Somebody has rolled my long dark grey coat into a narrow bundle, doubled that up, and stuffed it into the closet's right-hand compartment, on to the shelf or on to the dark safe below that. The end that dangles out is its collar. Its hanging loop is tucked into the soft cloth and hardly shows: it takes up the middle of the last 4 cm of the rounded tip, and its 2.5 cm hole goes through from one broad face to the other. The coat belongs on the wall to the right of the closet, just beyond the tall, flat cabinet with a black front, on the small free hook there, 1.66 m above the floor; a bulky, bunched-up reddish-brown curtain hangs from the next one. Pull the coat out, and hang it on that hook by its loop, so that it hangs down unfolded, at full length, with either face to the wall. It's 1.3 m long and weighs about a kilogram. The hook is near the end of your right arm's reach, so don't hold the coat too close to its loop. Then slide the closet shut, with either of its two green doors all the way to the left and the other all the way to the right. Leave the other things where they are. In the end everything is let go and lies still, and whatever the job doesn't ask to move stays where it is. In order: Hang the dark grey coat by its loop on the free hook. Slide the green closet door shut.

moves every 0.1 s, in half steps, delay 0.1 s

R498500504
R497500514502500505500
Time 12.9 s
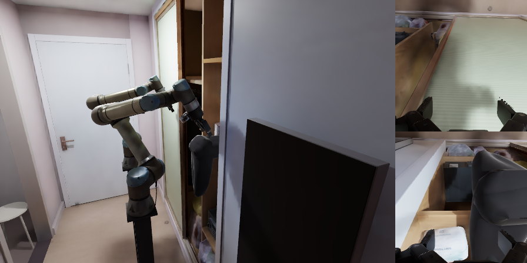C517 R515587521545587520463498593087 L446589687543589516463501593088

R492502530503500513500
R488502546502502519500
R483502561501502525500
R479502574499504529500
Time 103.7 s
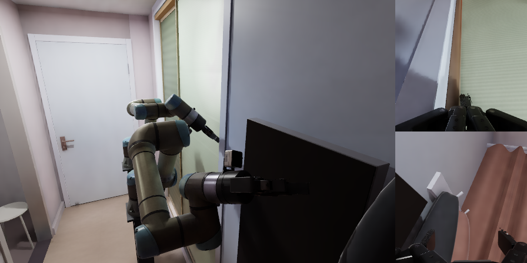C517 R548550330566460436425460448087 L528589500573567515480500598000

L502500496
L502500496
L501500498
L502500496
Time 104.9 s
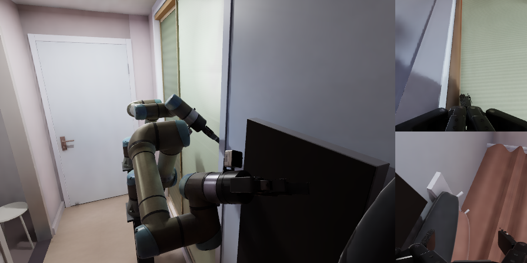C517 R548550330566460436425460448087 L529589498573567515480500598000

L500500500
hold
L499500502
hold
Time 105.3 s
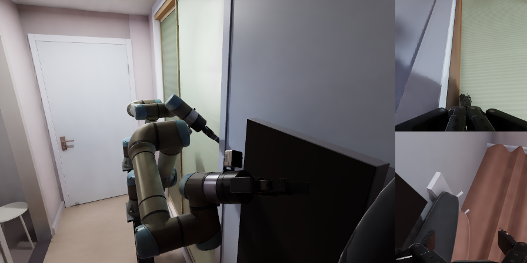C517 R548550330566460436425460448087 L529589498573567515480500598000

hold
L485486504
L470476507
L441456502
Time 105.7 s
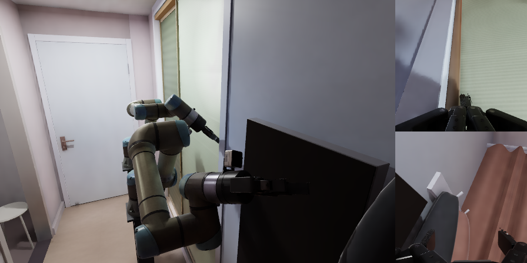C517 R548550330566460436425460448087 L527588499573567515480500598000

L422444495
L406432487
L404428486
L437452491
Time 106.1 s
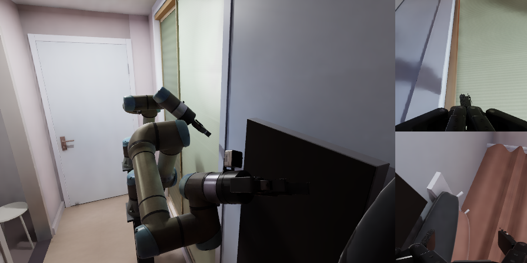C517 R548550330566460436425460448087 L513579498573567515480500598000

L472478497
hold
hold
hold
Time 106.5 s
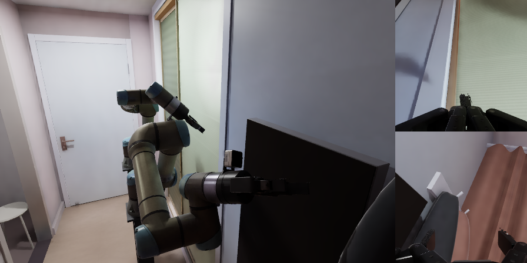C517 R548550330566460436425460448087 L508575497573567515480500598000

hold
hold
hold
hold
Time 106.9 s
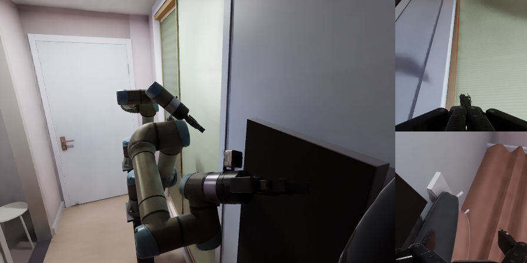C517 R548550330566460436425460448087 L508574497573567515480500598000

hold
hold
hold
hold
